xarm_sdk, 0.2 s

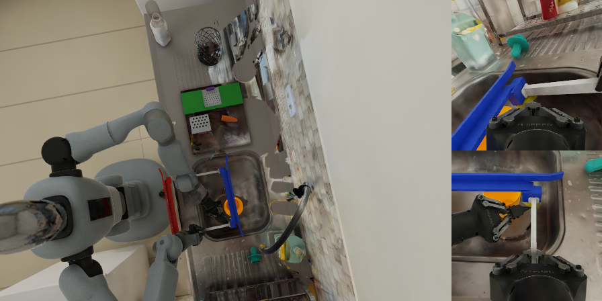R 414 -197 13, 41 -3 -91, 1 -100 3, 10. L 520 -185 -25, 47 -77 -42, -88 -37 -31, 0. Camera 537 16 1456, 3 9 -100, 98 -19 1
right.set_servo_cartesian([413.8, -197.2, 12.5, 178.1, -24.5, 1.2])
right.set_gripper_position(82)
left.set_servo_cartesian([519.5, -185.5, -25.2, -143.3, -58.4, -99.8])
left.set_gripper_position(0)

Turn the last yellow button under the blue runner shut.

right.set_gripper_position(0)
left.set_servo_cartesian([520.5, -189.6, -26.0, -143.5, -58.4, -99.5])
